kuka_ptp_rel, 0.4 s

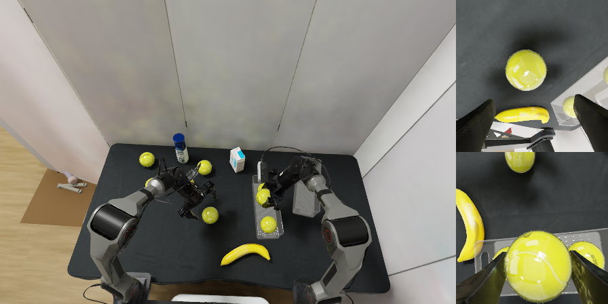R joints 12 104 -76 26 68 -86, 321 -146 143, -10 42 -90, 99 -1 -11, 64. L joints -24 105 -65 -33 54 -48, 283 78 110, -10 -44 -89, 70 -67 25, 92. Camera -91 0 1060, 55 0 -83, 4 -100 2

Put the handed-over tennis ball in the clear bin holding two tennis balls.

R: PTP_REL {A1 0.70, A2 0.17, A3 0.76, A4 -4.20, A5 -1.69, A6 -0.42}
R: GRIP(49.0)
L: PTP_REL {A1 -1.16, A2 2.51, A3 -3.66, A4 3.35, A5 3.38, A6 -4.36}
